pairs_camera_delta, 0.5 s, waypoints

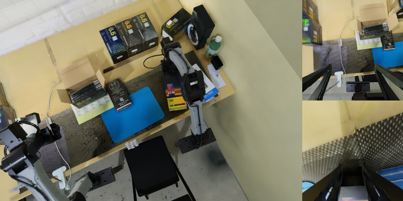R 111 -181 1198, 2 31 95, 99 -15 3, 47. L -444 131 827, -16 -21 97, 94 -35 8, 98. Camera 1139, -1 -25 -97

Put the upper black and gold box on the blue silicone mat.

R: position x=+4 y=-8 z=+4 rotation rx=+0.5 ry=-0.5 rz=+0.2 grip=-1 | L: position x=+0 y=+0 z=+0
